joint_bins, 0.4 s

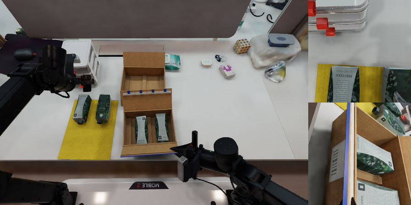R joints 42 39 10 3 -22 -62, 154 -78 103, 35 84 -42, 72 4 69, 4. L joints -5 87 75 -45 -5 -5, 394 290 159, 51 3 -86, 5 -100 -1, 67. Camera 0 -4 704, 50 -1 -86, -1 -100 1

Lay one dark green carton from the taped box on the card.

131 125 124 132 133 127 0 95 119 126 104 115 97 199
